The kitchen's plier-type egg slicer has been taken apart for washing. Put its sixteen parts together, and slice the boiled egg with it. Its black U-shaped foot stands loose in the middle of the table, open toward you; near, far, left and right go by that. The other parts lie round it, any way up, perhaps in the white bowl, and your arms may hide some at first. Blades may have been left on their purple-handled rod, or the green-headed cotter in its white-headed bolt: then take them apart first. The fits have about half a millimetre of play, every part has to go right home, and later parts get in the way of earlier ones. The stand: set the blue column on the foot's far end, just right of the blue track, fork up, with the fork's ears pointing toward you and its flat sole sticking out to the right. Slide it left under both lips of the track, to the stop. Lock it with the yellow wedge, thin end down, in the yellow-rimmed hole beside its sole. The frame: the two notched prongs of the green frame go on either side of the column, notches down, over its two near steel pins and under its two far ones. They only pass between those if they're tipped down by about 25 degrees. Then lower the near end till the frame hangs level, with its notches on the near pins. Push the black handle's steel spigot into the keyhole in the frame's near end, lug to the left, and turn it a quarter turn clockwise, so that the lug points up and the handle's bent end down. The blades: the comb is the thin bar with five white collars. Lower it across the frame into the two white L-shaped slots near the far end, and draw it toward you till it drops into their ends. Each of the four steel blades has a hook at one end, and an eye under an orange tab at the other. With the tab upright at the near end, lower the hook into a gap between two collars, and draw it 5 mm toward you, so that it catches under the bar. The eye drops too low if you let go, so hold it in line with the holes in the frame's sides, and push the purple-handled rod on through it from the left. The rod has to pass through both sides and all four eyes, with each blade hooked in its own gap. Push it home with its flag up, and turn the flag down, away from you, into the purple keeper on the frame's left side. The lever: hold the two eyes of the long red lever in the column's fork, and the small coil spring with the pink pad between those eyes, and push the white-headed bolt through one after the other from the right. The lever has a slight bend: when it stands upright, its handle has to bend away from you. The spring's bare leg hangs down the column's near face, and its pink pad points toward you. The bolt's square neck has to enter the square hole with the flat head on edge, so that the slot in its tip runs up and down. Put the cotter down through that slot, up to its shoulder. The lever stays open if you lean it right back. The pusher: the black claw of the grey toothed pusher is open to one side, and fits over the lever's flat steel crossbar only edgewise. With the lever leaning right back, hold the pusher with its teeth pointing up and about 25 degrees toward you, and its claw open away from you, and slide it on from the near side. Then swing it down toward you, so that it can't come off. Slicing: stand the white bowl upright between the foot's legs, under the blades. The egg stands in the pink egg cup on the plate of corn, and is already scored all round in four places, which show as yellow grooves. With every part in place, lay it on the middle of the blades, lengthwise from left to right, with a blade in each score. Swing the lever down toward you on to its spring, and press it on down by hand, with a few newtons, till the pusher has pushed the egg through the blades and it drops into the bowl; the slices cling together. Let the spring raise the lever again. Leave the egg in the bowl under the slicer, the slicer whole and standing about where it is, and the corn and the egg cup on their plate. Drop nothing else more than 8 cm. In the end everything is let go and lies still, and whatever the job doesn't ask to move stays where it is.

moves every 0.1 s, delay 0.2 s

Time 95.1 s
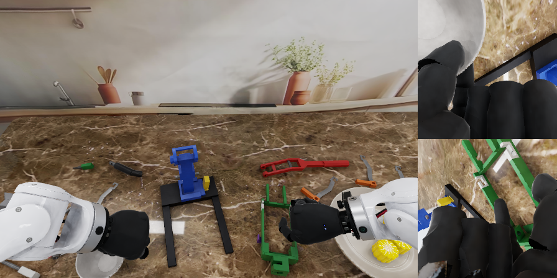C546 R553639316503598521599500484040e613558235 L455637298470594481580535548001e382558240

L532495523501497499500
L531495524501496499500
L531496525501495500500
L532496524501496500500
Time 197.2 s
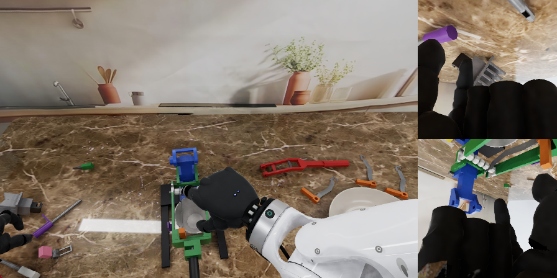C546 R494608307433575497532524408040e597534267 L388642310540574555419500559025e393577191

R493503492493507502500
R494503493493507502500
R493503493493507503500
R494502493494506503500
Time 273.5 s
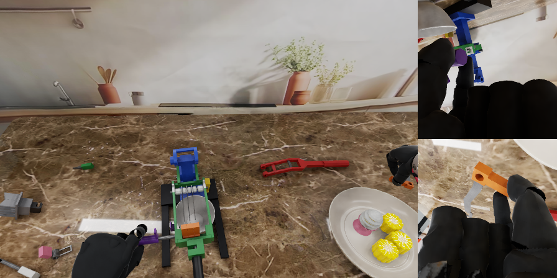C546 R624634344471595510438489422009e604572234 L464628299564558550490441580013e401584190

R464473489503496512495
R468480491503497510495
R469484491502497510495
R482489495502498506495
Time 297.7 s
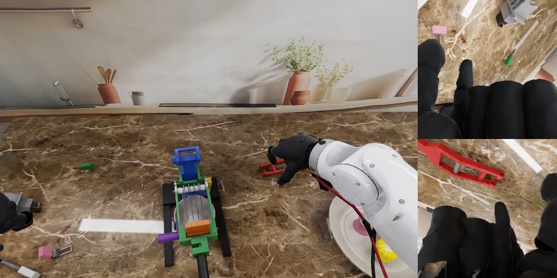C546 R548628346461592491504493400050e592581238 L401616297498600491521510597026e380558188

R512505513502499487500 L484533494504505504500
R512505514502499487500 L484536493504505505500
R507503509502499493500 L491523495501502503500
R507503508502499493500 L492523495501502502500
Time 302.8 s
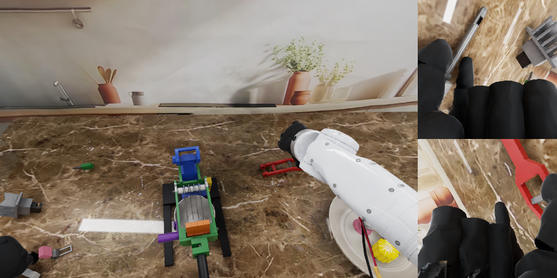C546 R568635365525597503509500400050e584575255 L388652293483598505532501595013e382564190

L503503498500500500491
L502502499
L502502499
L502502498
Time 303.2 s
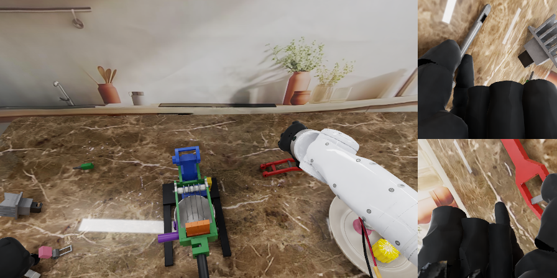C546 R568635365525597503509500400050e584575255 L388652293483598506532500595006e382564190

L502502498
L502502498
L502502498
L502502498
L502502498
L501502498
L501502498
L502486499
L503470499
L510454505
L519449506501502500499
L528447507501504500499
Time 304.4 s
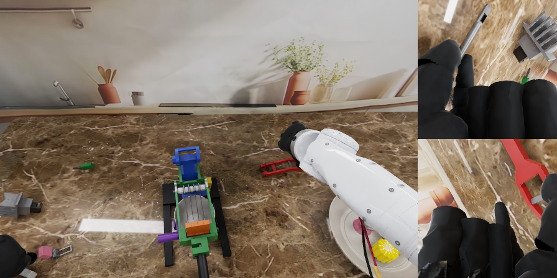C546 R568635365525597503509500400050e584575255 L390645292483598504532501595006e381560188

L530446508501504500499
L533447508502503500499
L534448509502503501499
L541453509502504500499
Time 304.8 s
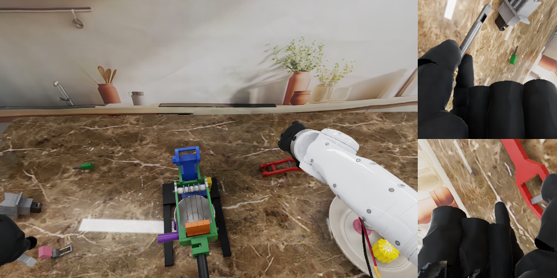C546 R568635365525597503509500400050e584575255 L400625294484599504535502594005e379555185

L545457511502505500499
L543472511502505500499
L540487509501505500499
L539495506500504499499e493501528
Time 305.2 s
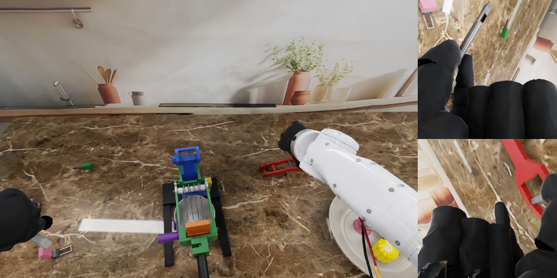C546 R568635365525597503509500400050e584575255 L416609297483598506539501592005e378554189

L526496505e496503519
L527497505501503500499
L532498506500503500499
L539498506500504499499
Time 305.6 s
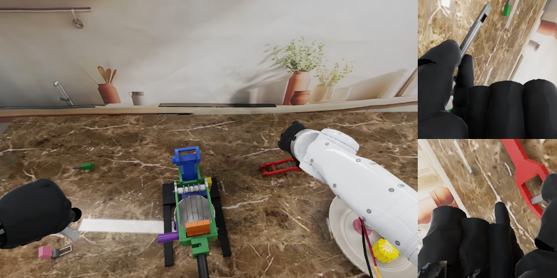C546 R568635365525597503509500400050e584575255 L429606300484598507543501590005e375555199

L527498506
L528498506501503499499
L532499506501503500499
L538498507500503499499
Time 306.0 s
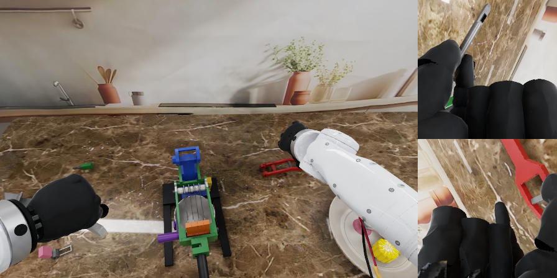C546 R568635365525597503509500400050e584575255 L441606302484598507546501589005e376559208

L527498506
L527498507501503500499
L531499507501503500499
L538499506500504499499
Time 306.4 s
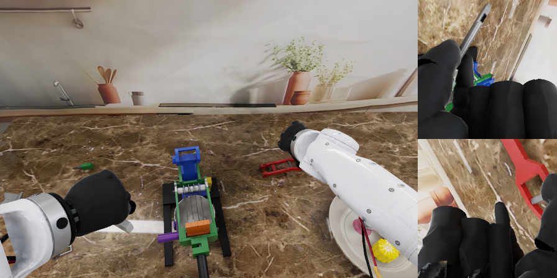C546 R568635365525597503509500400050e584575255 L453606304484598508549501587005e384571215

L525499505
L526499506500502499499
L531500507500502500499
L538499507500503500499
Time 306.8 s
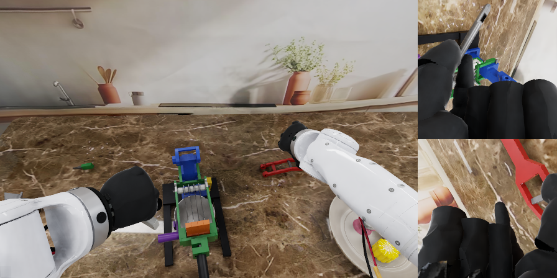C546 R568635365525597503509500400050e584575255 L465606306485598508552501585005e392579222

L525499505
L525499505501503499499
L530500507
L538500507500503500499
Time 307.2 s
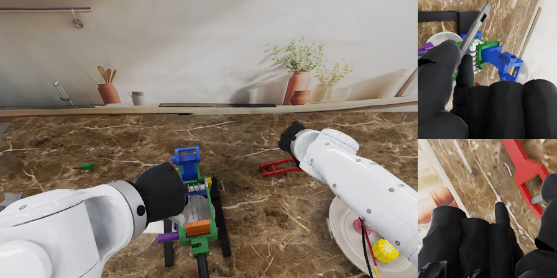C546 R568635365525597503509500400050e584575255 L476606308485598509555501584005e402585229

L526500505
L525500505500503500499
L530500507
L537500507500503500499
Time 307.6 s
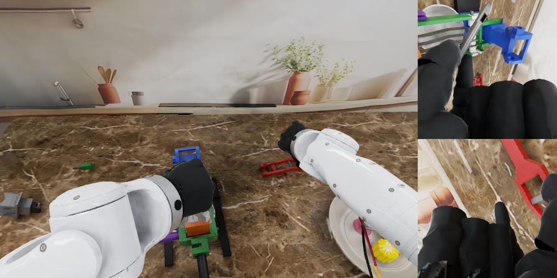C546 R568635365525597503509500400050e584575255 L488606310486598510558500582005e412589235

L525500505
L523506505500502500499
L528511506500502500499
L535514505499503500499
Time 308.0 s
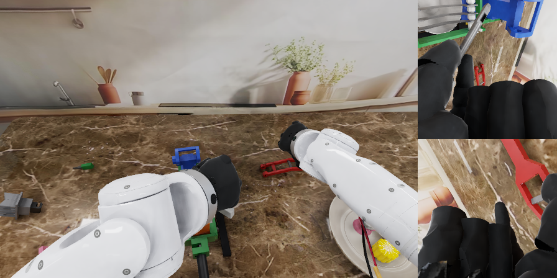C546 R568635365525597503509500400050e584575255 L500606312486598510560500580005e421590240

L522509504
L518515504500502500499
L521523506
L525529504499502500499
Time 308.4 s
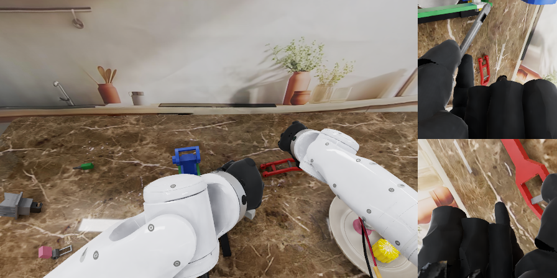C546 R568635365525597503509500400050e584575255 L511610314486598510563501578005e428591243

L516519502
L514520503500501500499
L518526505501502500499
L520533503
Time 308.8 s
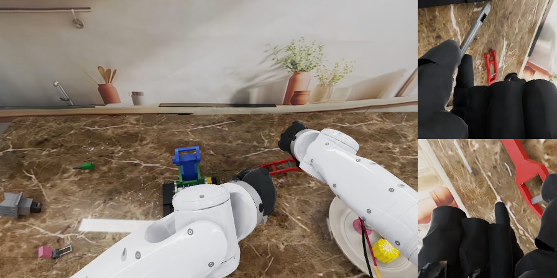C546 R568635365525597503509500400050e584575255 L519619315487599511565500576005e433591244

L512523502
L512522502499501500499
L516526504
L516530503500501501499
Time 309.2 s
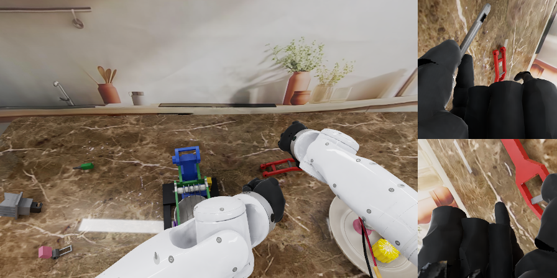C546 R568635365525597503509500400050e584575255 L525629316487599511566500575005e438591245

L511523502
L507519502500501500499
L506517503
L504516502
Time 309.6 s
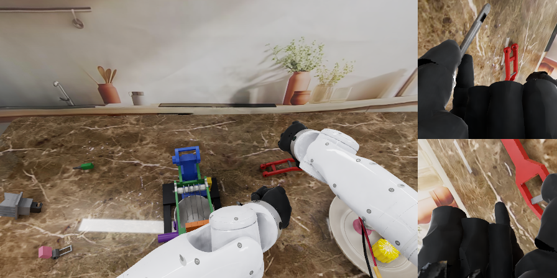C546 R568635365525597503509500400050e584575255 L531639317487599511567500574005e443591245

L504513501
L503510501
L501508501e501498504
L500507501e500498504
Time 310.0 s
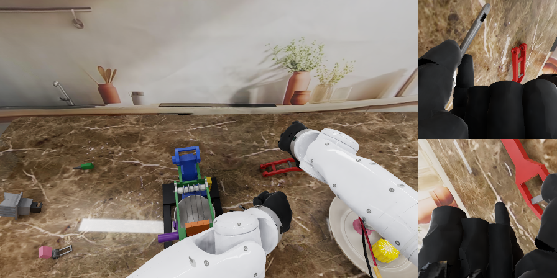C546 R568635365525597503509500400050e584575255 L533645317487599511568500574005e445591245

L500507502
L499508501
L500506501
L500504501
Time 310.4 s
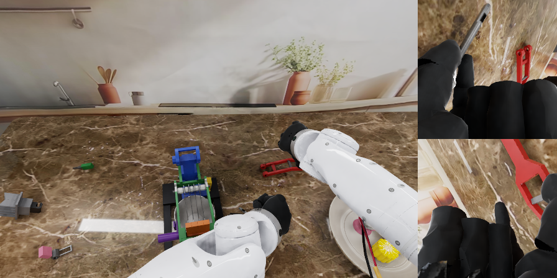C546 R568635365525597503509500400050e584575255 L533648317487599511568500574005e445590246

hold
hold
hold
hold
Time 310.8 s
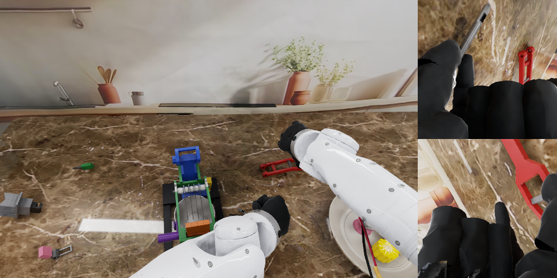C546 R568635365525597503509500400050e584575255 L533649318487599511568500574005e446590246

L501502500
L501505499
L500507498
L500506498
L500506499499500500499
L500506500
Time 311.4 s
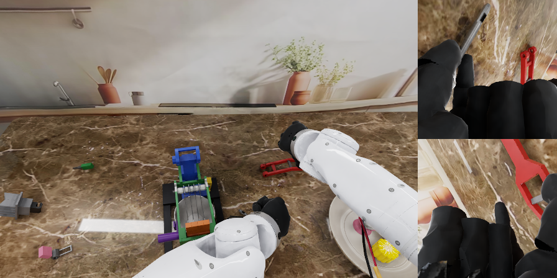C546 R568635365525597503509500400050e584575255 L533651317487599512568500574005e446590246

L499504500
hold
hold
hold
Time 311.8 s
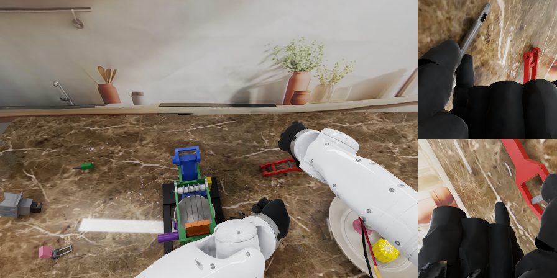C546 R568635365525597503509500400050e584575255 L533652317488599511568500574005e447590246

L499501500499500500514
L499501500499500500511
L499501500500500500505
hold
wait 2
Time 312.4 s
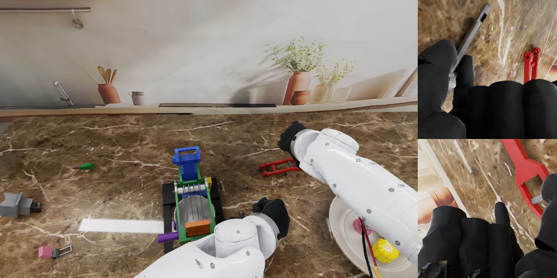C546 R568635365525597503509500400050e584575255 L533652317488599511568500574010e447590246

L498494501500500500510
L498487502499500500510
L501470501500500500506
L504457500
L505469500
L503487502
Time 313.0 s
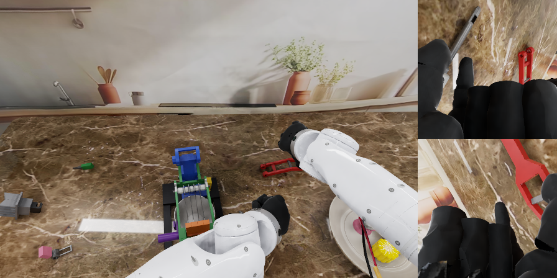C546 R568635365525597503509500400050e584575255 L532646317486599510568502574019e445590246

L499498501
L500498501
L500498501
L500498501
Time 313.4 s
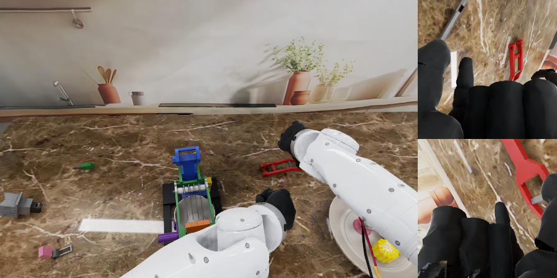C546 R568635365525597503509500400050e584575255 L533641317487599511568501573019e444590247

L500498501
L500498501
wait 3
R500510500
R500518500499499499500
R500521498
R500512499
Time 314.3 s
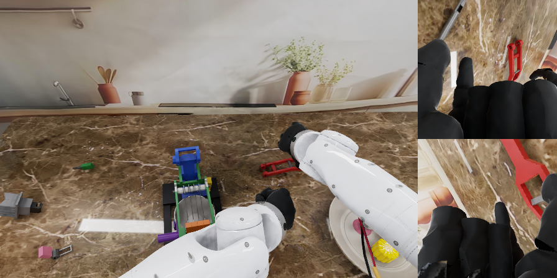C546 R568637366525597503509501400050e583575255 L533640317487599511568501573019e444590247

R501509500
R501510500
R501510500
R501508500
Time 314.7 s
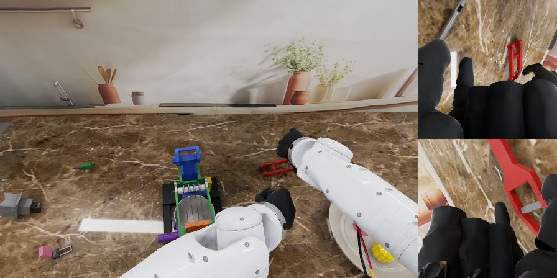C546 R568643365526597502510500400050e581576255 L533640317487599511568501573019e444590247

R498505500500500500489
R495503500500500500489
R492502499500500500495
R495501499500500500461
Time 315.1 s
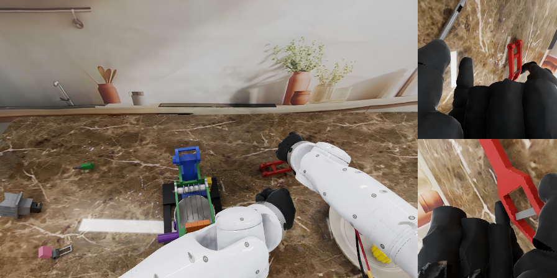C546 R568646365526597502510499400044e580576256 L533640317487599511568501573019e444590247

R496501499500500500460
R498501499500500500467
R498501500500500500467
R499501500500500500467
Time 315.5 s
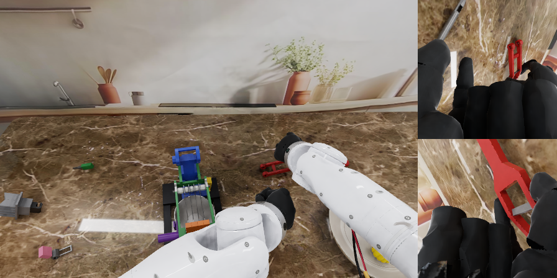C546 R566646365526597502509500400037e579576256 L533640317487599511568501573019e444590247

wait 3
L494487502497498496500
L488473504494497493500
L484465507495496492500
L491476504497497494500
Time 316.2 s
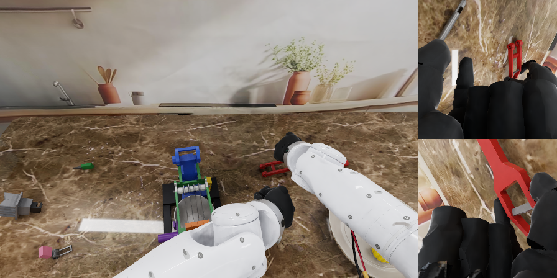C546 R566646365526597502509500400037e579577256 L532637317490599507567501574019e443590247

R499485499 L486471504495496492500
R499469499 L478459505491494488500
R494453500502497498490 L471452512491491486500
R489447499503495497490 L472456511490492485500
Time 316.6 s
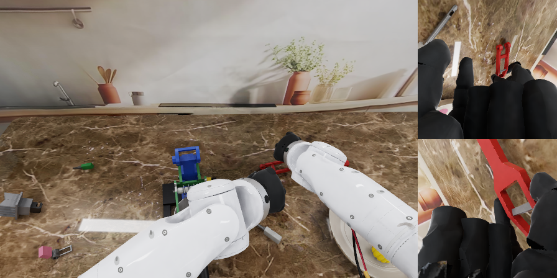C546 R566643364526597501509498400037e581576255 L526625318502600498563501578019e438591246

R485451498503494497490 L475468508491493488500
R487457498503495497490 L478477509494493490500
R488461497503495497490 L482483506494495491500
R492473499502497498490 L487490504496497494500
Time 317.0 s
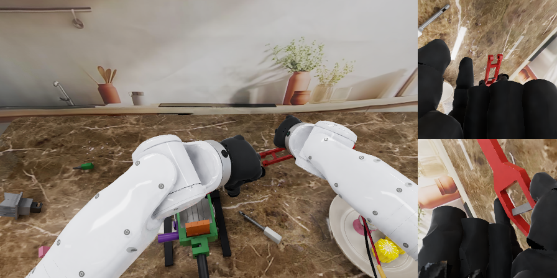C546 R562625363530595504515500401037e587573254 L516609322521597485555501584019e433591245

R492473499502497498490 L486490504496496494500
R490468497502496497490 L485487503493496492500
R486460497504495497490 L480484507493494491500
R491472499503497498490 L486490506496496494500
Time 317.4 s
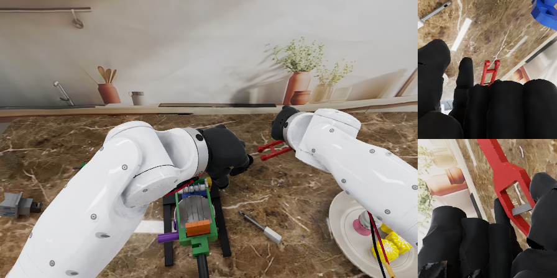C546 R558615361533594508521501402037e589572254 L510604323532592479551502586019e431591244

R490474498503496497490 L487491504496496494500
R488470496503495496490 L485488503494496492500
R483463495504494496490 L480485506493495492500
R489475497502496497490 L486490505496496495500
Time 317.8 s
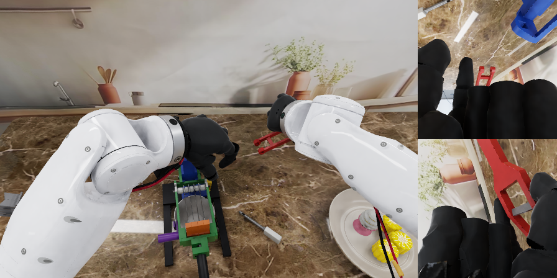C546 R553604360537592513526503404037e591570254 L505599325543586474546504589019e429591243

R486478496503494496490e504491504 L487489506496496494505
R481475493504492494490e504491505 L485487504493495491505
R475470491505491493490 L479485507492494491500
R473474490506490492490 L478484507492494490500
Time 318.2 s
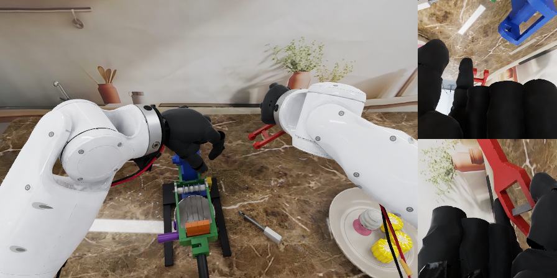C546 R547594358541589519534504406037e592567256 L499593326553579469542507591021e428591243

R469478489507489492490 L477483508492493490500
R472484490506491493490 L479486508493494491500
R472484490506491493490 L480485507493494491500
R471483489507490492490 L478484507492494490500
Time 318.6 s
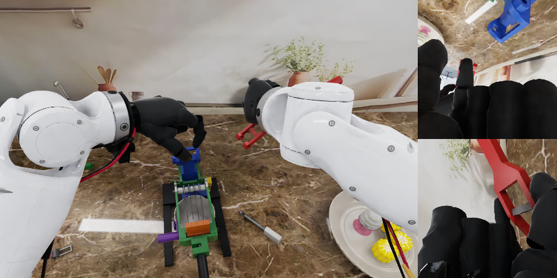C546 R536585354547582532547507412037e591565258 L491586328566567466536512593022e427590244

R473484490507491493490 L480485507493495491500
R473484490507491493490 L480486507493494491500
R471483489507490492490 L479484507492494490500
R472484489506491493490 L480486507492494491500
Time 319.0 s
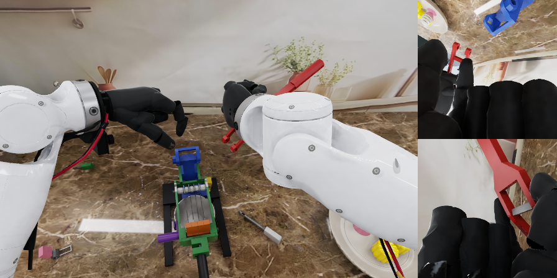C546 R526580350551574545559508420037e589565260 L483580331577553464532517593022e426590245

R472484489507491493490 L480485507492494491500
R471482489508490492490 L479484506492494490500
R473485490507491493490 L480486507493495491500
R473484490508491494490 L480489507493495491500
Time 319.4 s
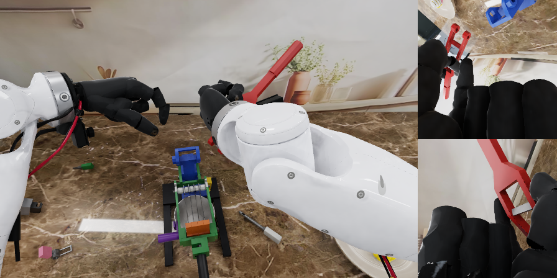C546 R515574346552563558570508429037e587564262 L476573333586538465527524593022e425589246

R470483488508490493490 L479491507492494490500
R472484489507491494490 L481493506492494491500
R473484489508491494490 L481498506492495490500e492499497
R471483489509490493490 L479501506492494489500e491500495
